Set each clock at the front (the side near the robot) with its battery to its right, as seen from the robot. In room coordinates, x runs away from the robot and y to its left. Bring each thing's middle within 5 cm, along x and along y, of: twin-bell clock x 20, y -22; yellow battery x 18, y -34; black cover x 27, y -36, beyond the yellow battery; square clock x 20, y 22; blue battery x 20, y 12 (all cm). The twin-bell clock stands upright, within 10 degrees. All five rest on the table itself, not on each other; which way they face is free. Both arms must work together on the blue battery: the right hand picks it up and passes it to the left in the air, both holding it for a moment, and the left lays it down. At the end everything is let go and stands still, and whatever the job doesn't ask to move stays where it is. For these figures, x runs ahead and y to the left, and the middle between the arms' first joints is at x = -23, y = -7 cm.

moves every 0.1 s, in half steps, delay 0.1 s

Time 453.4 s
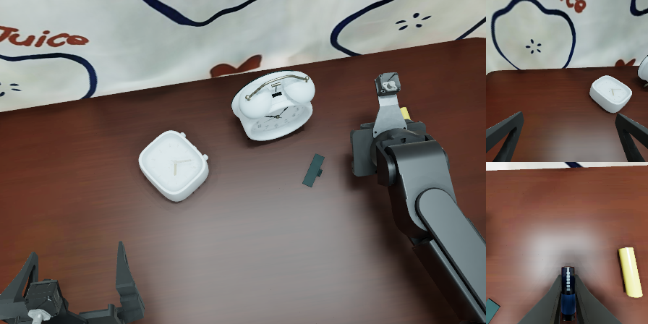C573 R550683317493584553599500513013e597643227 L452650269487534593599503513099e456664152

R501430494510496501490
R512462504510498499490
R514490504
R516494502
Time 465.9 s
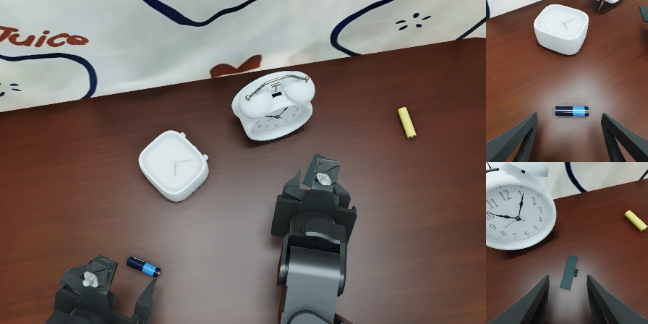C573 R528673299514556582599500483041e580650222 L463672265528567569593501462069e433655157

R501512494 L504490499
R499510492 L504494499
R499510492 L502494498
R499510494 L502494500
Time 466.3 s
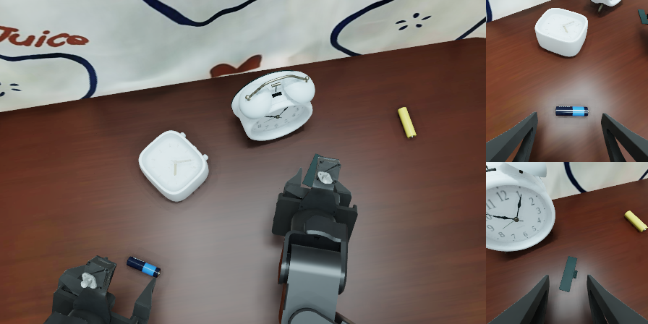C573 R528674299514556582599500483041e580651222 L463671264528567569593501462069e432655157

R499508494
R500504498
hold
hold
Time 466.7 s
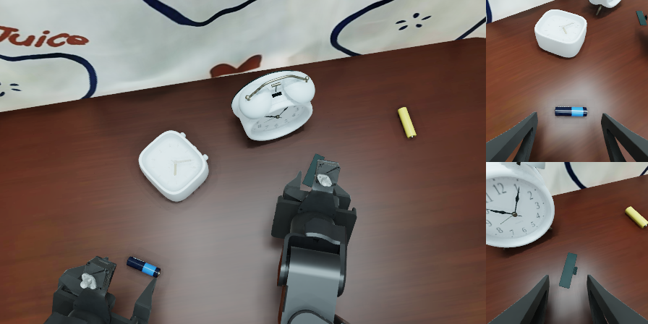C573 R528675298514557581598500482041e579651221 L464670264528566569593500462069e432655157

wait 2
R500512512
R505522525
R510530530
R514532530
R511526524
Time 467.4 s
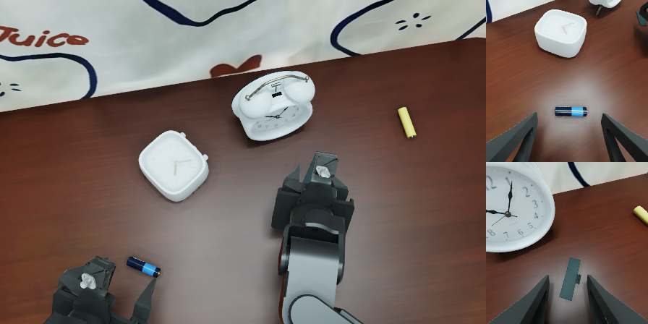C573 R528679302513557581599501483041e578651220 L464670264528566569593500462069e432655157

R508518515
R503512510
R501510508
R501506506
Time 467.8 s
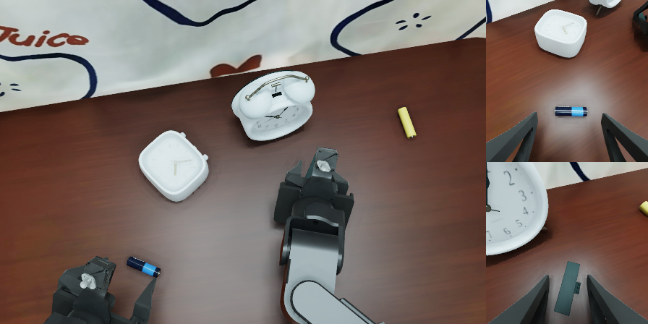C573 R529683305514557581599500483041e577652220 L464670264528566569593500462069e432655157

R501502504
R502502502
hold
R502502502498502498484
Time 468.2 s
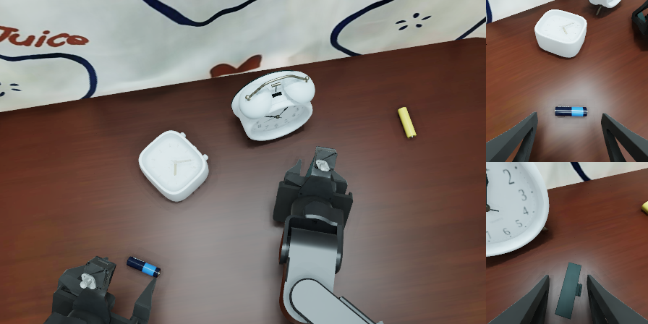C573 R529684305514557581598500483041e576652220 L464670264528566569593500462069e432655157

R502502502498502498484
R498502502500500498490
hold
hold
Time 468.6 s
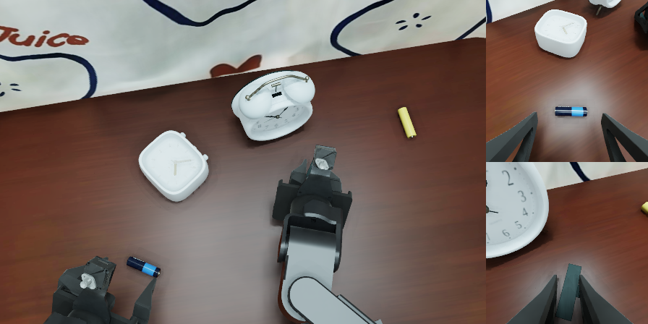C573 R529684306515557581598500482023e576652220 L464670264528566569593500462069e432655157

hold
R504500501500500500476
R502500500500500500476
R504502499498500500486
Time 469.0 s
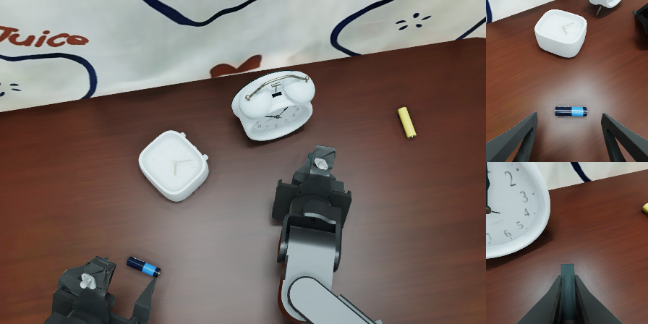C573 R529683306514557581598500482014e576651220 L464670264528566569593500462069e432655157

R504502499498500500486
R502500500500500500486
R502488500
R502476500
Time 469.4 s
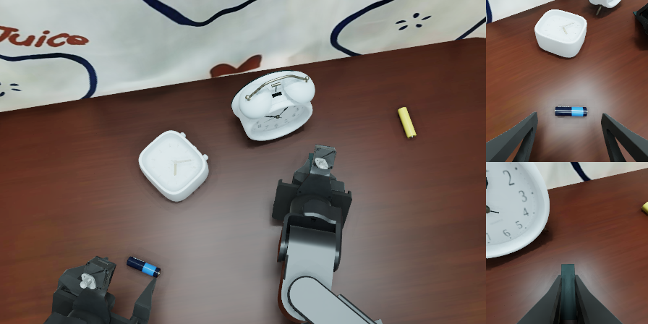C573 R529684306515558580598500482014e576651221 L464670264528566569593500462069e432655157

R498448486
R497422477
R489430492510496501490
R487452508512496504490
